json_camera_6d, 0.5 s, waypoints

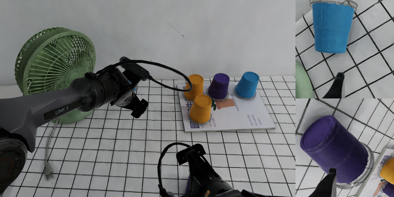R 108 172 472, -4 7 100, -44 -90 4, 97. L -64 2 652, 3 13 99, 82 56 -10, 83. Camera 584, -3 -67 -74
{"right": {"position": [0.108, 0.172, 0.472], "rotation": [-0.896, 0.439, -0.068, -0.442, -0.896, 0.041], "gripper": 0.097}, "left": {"position": [-0.064, 0.002, 0.652], "rotation": [0.572, -0.815, 0.091, 0.820, 0.565, -0.097], "gripper": 0.083}}

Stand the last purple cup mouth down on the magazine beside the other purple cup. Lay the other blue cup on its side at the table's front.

{"right": {"position": [0.118, 0.216, 0.459], "rotation": [-0.469, 0.876, 0.112, -0.872, -0.480, 0.098], "gripper": 0.098}, "left": {"position": [-0.076, -0.044, 0.698], "rotation": [0.649, -0.734, 0.200, 0.752, 0.659, -0.024], "gripper": 0.082}}
